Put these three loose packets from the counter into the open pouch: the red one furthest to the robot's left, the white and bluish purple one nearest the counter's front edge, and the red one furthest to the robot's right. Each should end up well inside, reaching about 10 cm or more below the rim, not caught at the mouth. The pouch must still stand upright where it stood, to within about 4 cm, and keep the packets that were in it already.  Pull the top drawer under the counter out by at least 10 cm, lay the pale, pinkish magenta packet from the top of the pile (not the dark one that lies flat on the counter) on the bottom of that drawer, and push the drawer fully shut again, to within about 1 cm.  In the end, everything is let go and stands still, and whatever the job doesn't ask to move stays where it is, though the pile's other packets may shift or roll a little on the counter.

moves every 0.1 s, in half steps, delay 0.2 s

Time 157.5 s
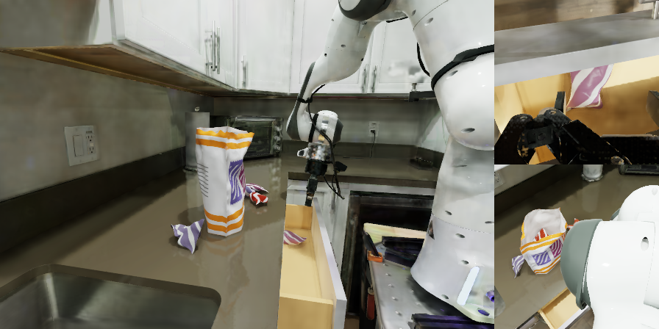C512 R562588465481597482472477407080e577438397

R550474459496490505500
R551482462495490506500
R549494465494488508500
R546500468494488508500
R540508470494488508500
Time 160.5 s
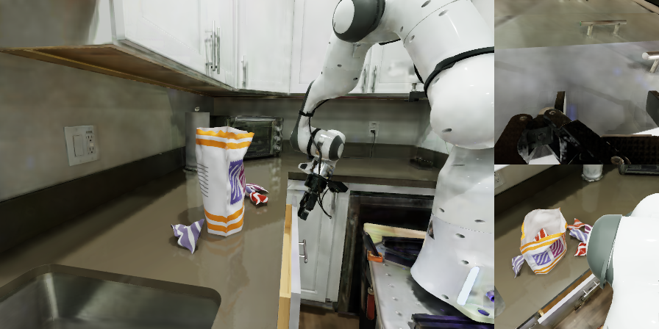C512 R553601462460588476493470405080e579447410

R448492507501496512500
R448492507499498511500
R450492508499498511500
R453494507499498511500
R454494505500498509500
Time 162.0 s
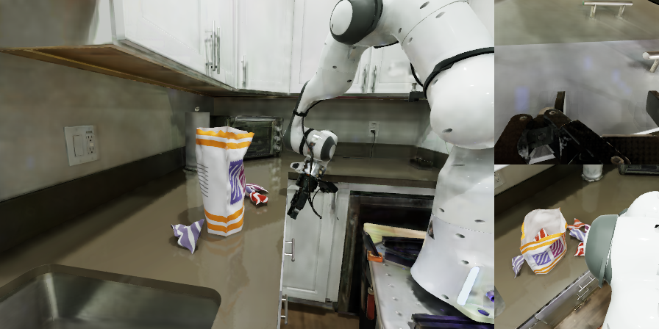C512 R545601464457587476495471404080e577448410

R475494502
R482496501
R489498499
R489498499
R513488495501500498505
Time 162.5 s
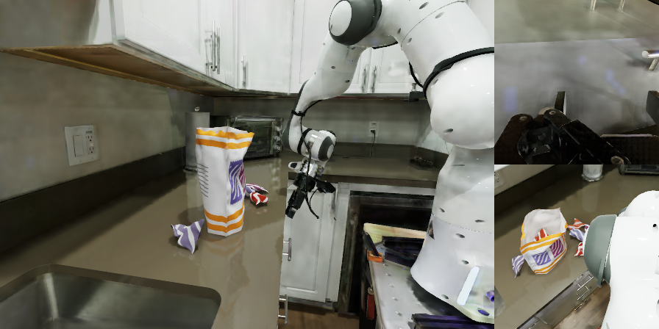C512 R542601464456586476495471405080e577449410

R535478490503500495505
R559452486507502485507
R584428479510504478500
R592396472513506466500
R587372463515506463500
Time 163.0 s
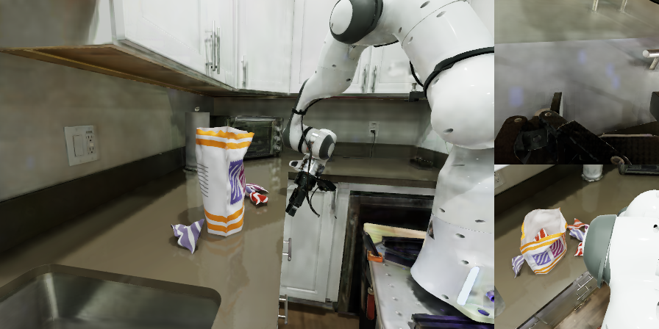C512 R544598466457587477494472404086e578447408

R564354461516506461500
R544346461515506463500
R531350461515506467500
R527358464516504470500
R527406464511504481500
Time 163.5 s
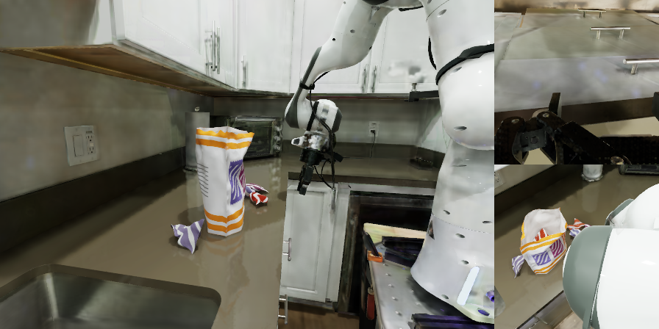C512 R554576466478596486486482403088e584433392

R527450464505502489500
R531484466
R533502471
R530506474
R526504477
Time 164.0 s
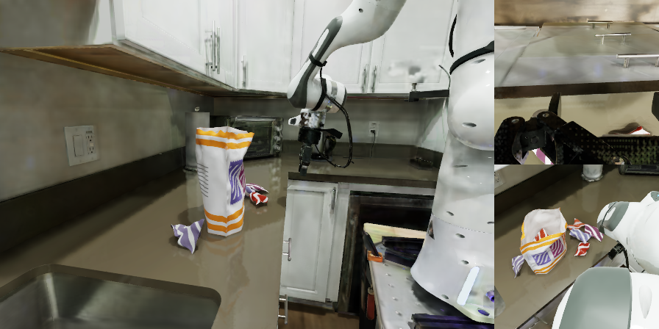C512 R554561465486599492483490402088e593425379

R518500480
R510496487
R503494493
R501496498
hold
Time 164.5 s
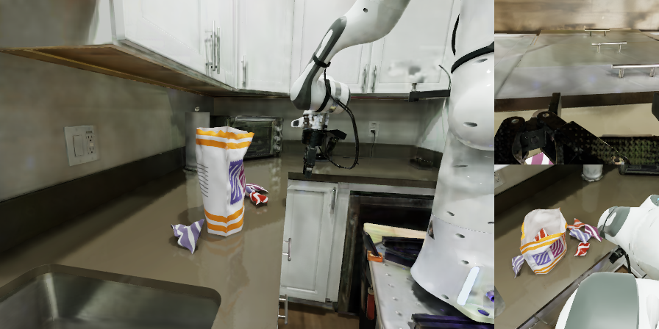C512 R557562462488599491483489402088e594425378

hold
R500502504
R500502504
R500502504
R500502504
R500502504
R500502504
R500502504
R500502504
R500502504
R498502504
R498502504
R498502504
R498502504
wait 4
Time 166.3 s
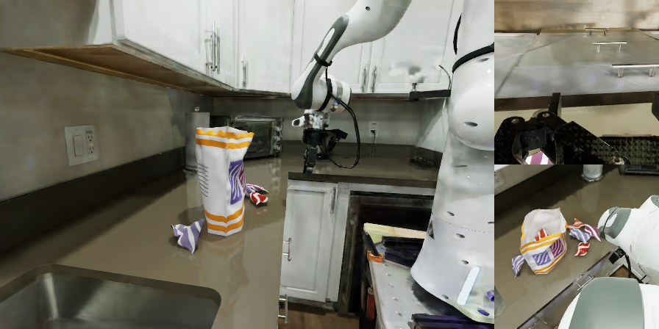C512 R557561462488599492483490402088e595425377

hold
hold
hold
hold
hold
hold
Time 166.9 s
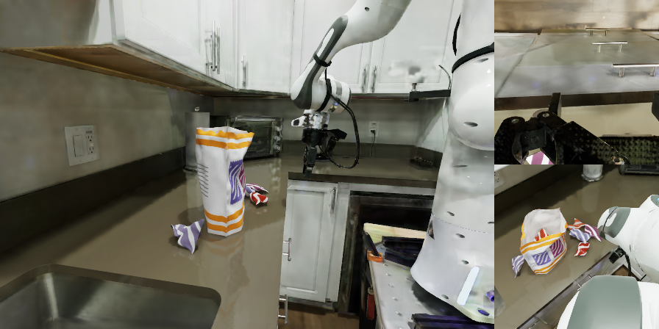C512 R557561462488599492483490402088e594425378

done
